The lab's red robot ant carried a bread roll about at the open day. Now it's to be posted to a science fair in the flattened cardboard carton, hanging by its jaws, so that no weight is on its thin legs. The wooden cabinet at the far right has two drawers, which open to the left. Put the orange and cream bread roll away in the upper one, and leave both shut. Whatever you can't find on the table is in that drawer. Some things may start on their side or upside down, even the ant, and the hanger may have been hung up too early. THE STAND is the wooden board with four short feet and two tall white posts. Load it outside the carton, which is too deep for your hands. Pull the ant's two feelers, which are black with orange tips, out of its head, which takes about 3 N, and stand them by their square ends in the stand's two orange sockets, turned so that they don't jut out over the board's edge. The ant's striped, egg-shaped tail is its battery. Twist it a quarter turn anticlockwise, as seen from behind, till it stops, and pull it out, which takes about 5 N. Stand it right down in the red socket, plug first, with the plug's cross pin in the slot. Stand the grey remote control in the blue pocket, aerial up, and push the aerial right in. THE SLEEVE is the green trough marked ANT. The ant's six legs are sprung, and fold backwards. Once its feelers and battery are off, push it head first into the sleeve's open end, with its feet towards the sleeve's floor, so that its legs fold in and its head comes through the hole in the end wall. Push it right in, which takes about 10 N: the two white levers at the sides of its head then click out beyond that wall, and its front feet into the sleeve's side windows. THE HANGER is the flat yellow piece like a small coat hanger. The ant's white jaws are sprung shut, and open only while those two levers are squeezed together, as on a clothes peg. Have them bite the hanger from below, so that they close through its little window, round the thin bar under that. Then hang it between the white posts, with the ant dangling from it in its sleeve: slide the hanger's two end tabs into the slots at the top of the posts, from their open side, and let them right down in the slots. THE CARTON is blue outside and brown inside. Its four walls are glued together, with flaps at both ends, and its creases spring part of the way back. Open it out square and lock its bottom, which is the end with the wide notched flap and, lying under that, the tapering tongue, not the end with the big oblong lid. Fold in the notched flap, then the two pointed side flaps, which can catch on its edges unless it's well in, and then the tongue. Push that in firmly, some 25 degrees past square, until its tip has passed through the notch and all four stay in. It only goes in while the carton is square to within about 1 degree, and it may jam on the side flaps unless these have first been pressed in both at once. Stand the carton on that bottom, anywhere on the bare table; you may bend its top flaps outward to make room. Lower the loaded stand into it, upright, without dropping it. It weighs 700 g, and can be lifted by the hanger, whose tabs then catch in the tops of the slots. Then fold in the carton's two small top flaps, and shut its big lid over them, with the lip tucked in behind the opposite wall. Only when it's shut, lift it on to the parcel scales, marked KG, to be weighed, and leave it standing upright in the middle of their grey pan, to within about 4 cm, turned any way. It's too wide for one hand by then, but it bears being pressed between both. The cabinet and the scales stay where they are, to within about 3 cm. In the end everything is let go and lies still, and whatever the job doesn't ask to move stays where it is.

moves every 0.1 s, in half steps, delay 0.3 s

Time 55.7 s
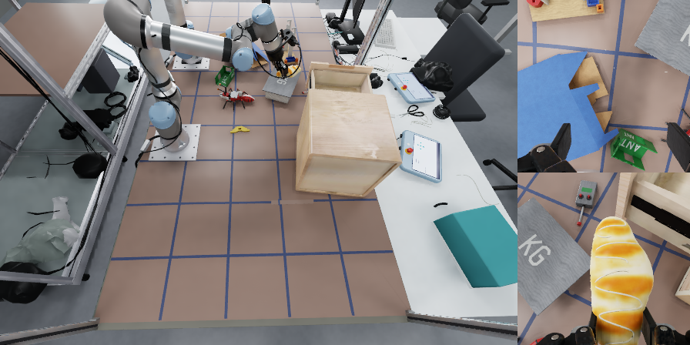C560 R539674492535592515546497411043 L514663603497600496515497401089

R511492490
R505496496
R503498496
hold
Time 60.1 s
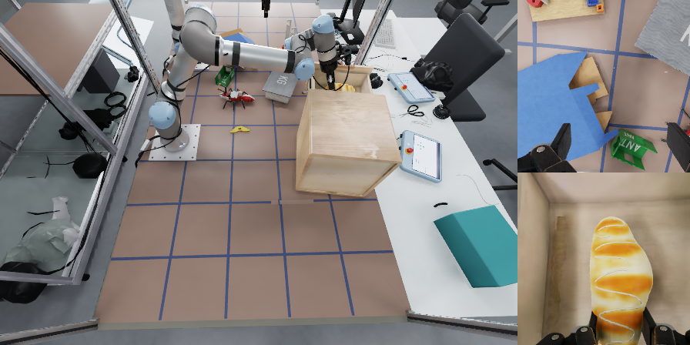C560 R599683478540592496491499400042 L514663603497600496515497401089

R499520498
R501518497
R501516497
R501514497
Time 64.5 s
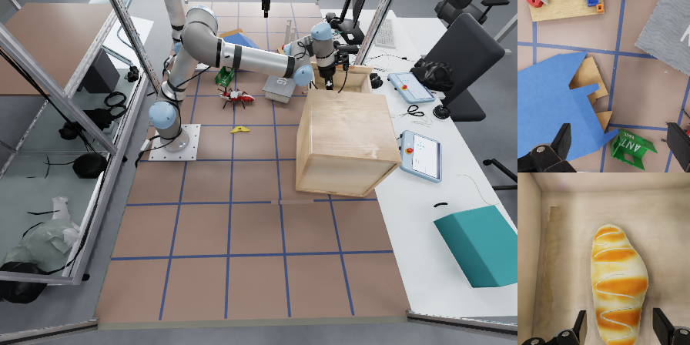C560 R598688477540592496491499400065 L514663603497600496515497401089

R500456500
R500456500
R500454500
R500452500
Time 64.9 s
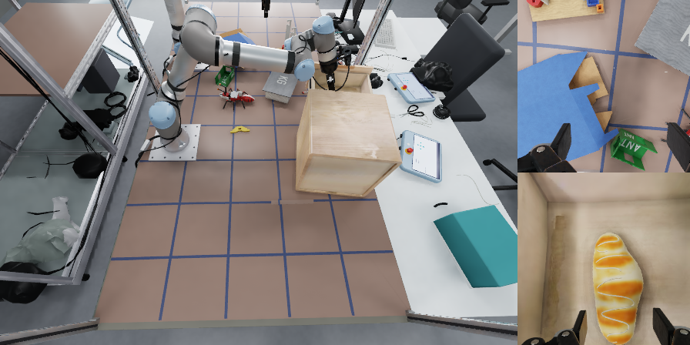C560 R599683477540592496491499400065 L514663603497600496515497401089

R501452502
R499450503
R499450503
R498456501
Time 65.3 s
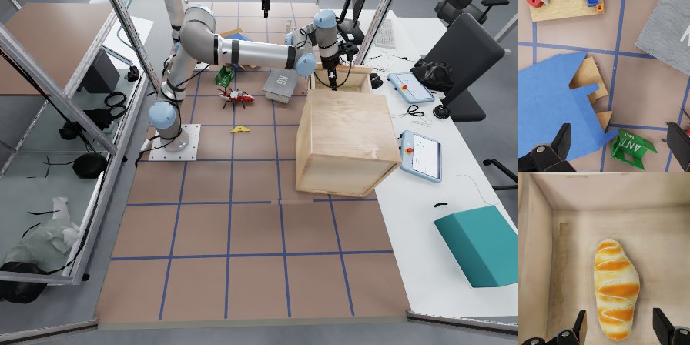C560 R599677477540592496491499400065 L514663603497600496515497401089

R498468501
R498480501
R500488500
R500494500
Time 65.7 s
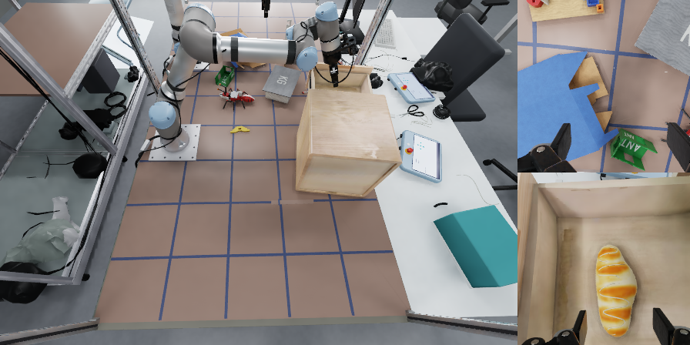C560 R599671477540592496491499400065 L514663603497600496515497401089

hold
hold
hold
hold
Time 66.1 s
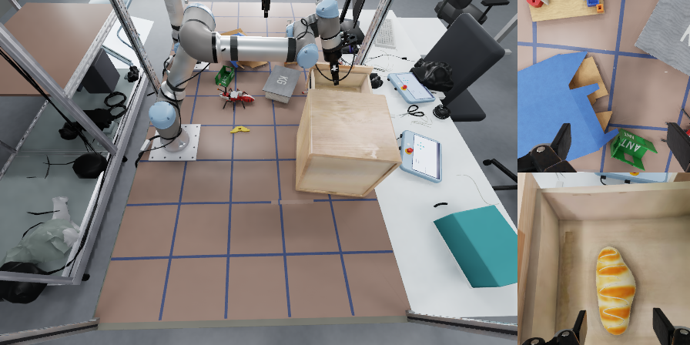C560 R599669477540592496491499400065 L514663603497600496515497401089

hold
R500494513493492499500
R496476548477474498500
R490450591454452497500
R483424628435434497500
R475414644426428497500
R474420629433436498500
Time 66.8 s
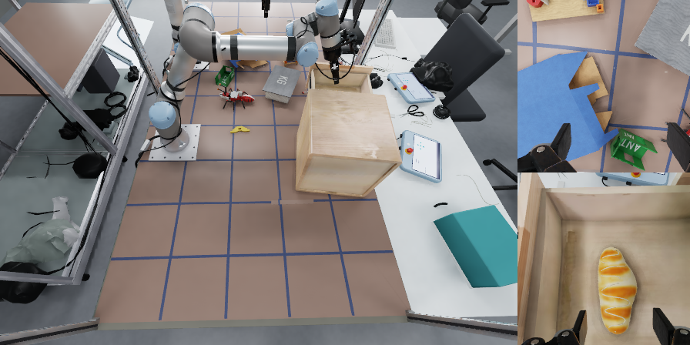C560 R598668479540591494495496400065 L514663603497600496515497401089

R480442593453454498500
R487466557471472498500
R494484529485486501500
R498494514492494502500
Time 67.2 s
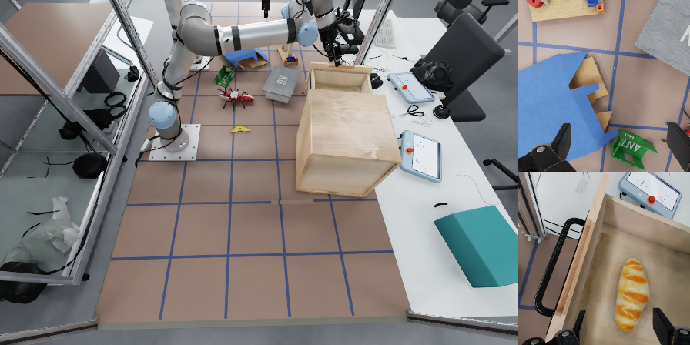C560 R596658495545587481521469407065 L514663603497600496515497401089

R499500507
R501502502
R501504502
R500504500
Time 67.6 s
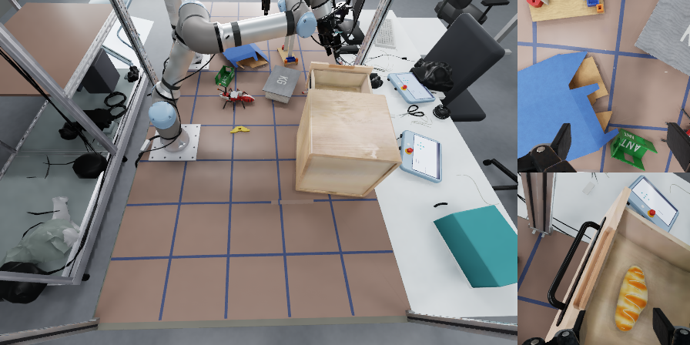C560 R595655500547585477529461413065 L514663603497600496515497401089

hold
hold
R504510509496494500500
R512534534478480499500
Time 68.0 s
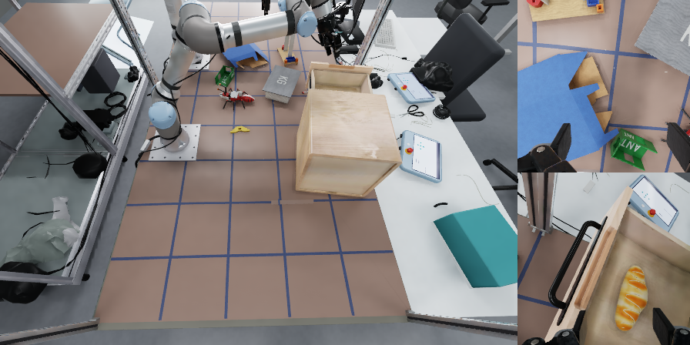C560 R595655500547585477529460413065 L514663603497600496515497401089

R519566568456462501500
R522594604435444504500
R519612630421434506500
R511612636419434507500
R502594618432446505500
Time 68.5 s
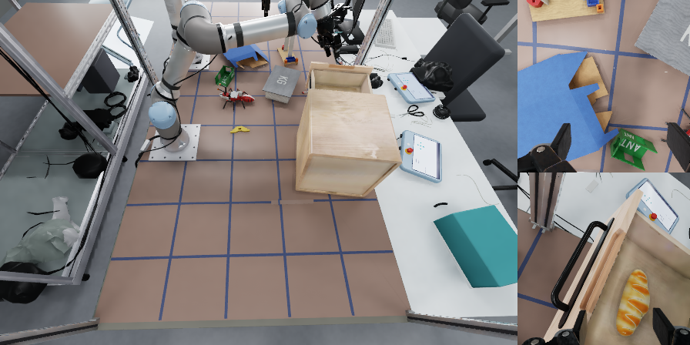C560 R596658504549583473536453419065 L514663603497600496515497401089

R497564583453464502500
R497540550472478502500
R498520528485490501500
R499510512494494501500
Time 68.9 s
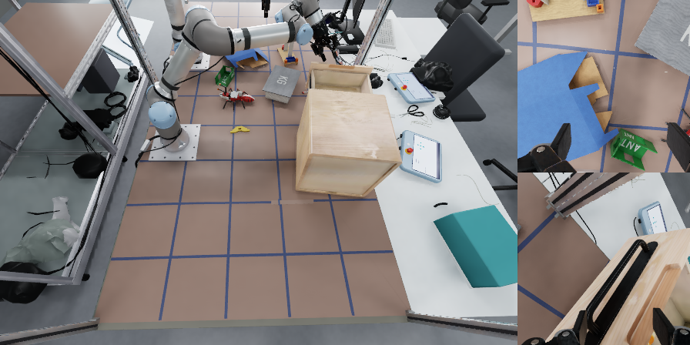C560 R598671519555574462554433449065 L514663603497600496515497401089

R498506505
R499502503
hold
hold
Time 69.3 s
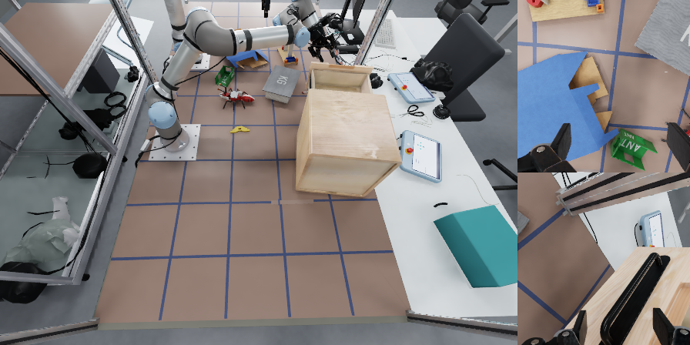C560 R598675523557571459558430459065 L514663603497600496515497401089

hold
hold
hold
R500496500
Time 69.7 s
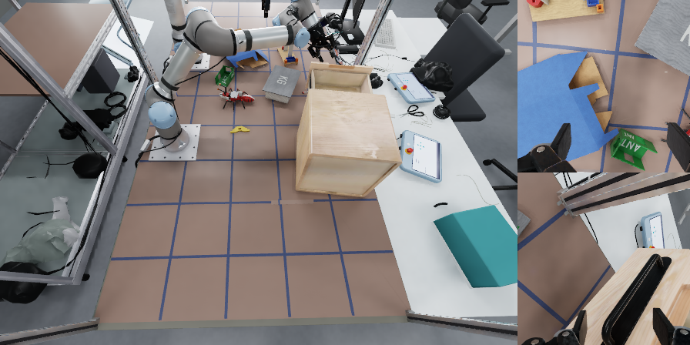C560 R598675524558571460558430460065 L514663603497600496515497401089

R502496499
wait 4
R499500487498500501460
R497502475498500501460
R496502464498500501460
R495500456
R494500454500500500460
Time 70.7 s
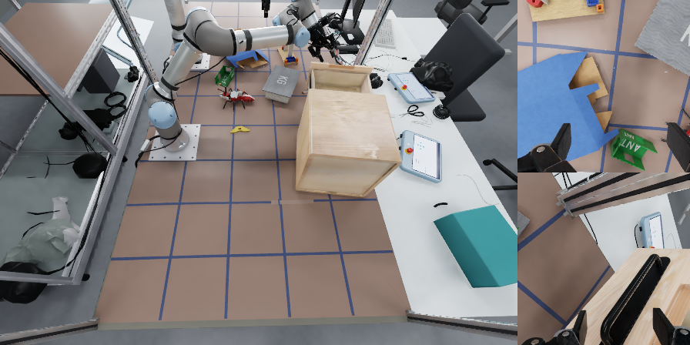C560 R598675523558571460558430459065 L514663603497600496515497401089

R495500452500500500463
R495502452500500500474
R495502452500500500473
R495502452500500500484
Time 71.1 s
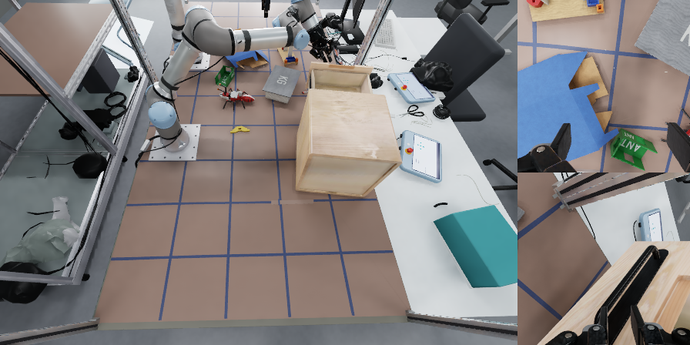C560 R597675519557571459558430460026 L514663603497600496515497401089

R493502452
R493502452
R493500452
R494500450
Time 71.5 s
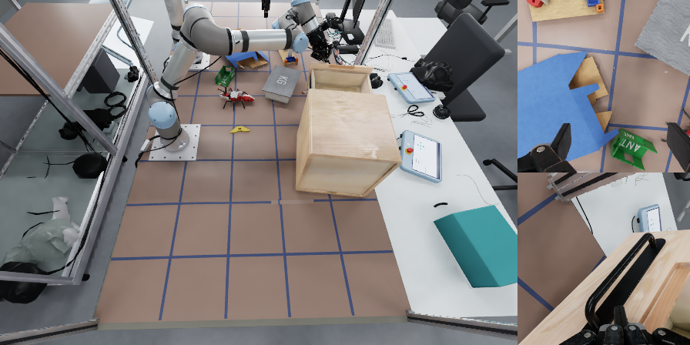C560 R597675513557571459558430460000 L514663603497600496515497401089

R494500450
R494500450
R495500452
R495502452
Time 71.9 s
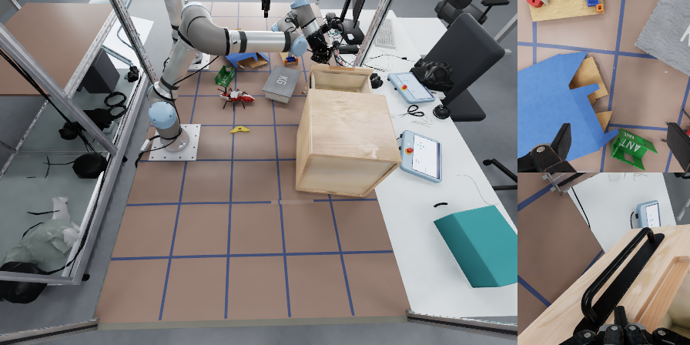C560 R596675507557571459558430460000 L514663603497600496515497401089

R494502450
R494502450
R494502450
R494502450
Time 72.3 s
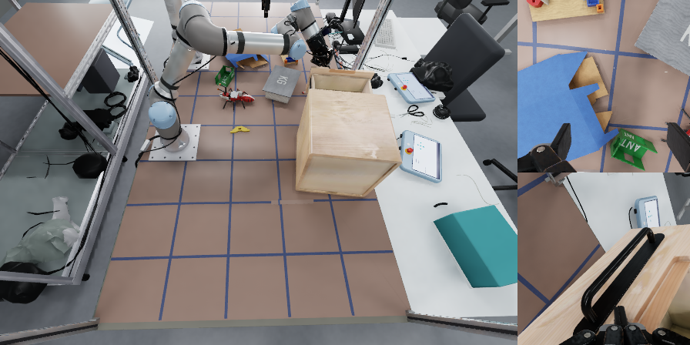C560 R596675501557571459558430460000 L514663603497600496515497401089

R494502450
R494502450
R495502452
R495502452
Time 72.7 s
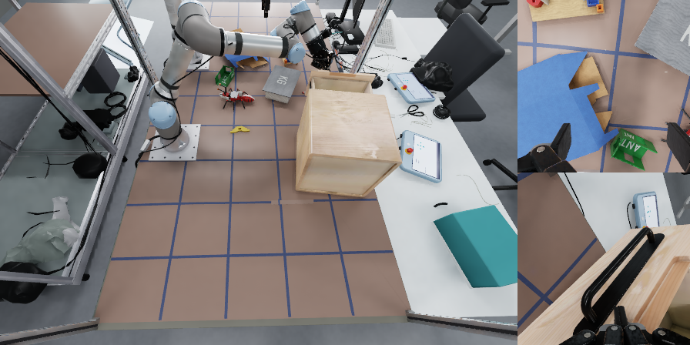C560 R595675495557571459558430460000 L514663603497600496515497401089

R495502452
R494500450
R494500450
R494500450
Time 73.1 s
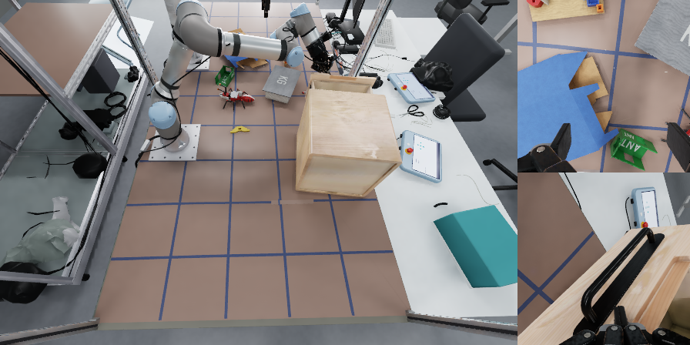C560 R595675489557571459558430460000 L514663603497600496515497401089

R494500450
R494502450
R494502450
R494502450
